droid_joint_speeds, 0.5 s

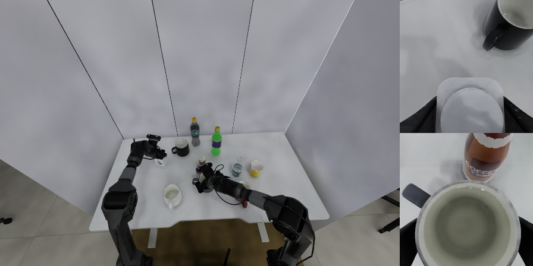R joints 51 102 -74 -23 40 37, 328 -6 101, 48 20 -85, 44 -90 4, 90. L joints -2 112 -99 -10 54 20, 496 262 129, 44 -15 -88, -31 -95 1, 56. Camera -77 25 891, 69 -1 -72, -4 -100 -3

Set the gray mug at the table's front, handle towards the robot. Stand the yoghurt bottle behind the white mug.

[-0.18, -0.05, 0.07, 0.72, -0.11, -1.19, 0.51, -0.12, -0.16, 0.25, 0.07, -0.11, -0.13, 0.86]
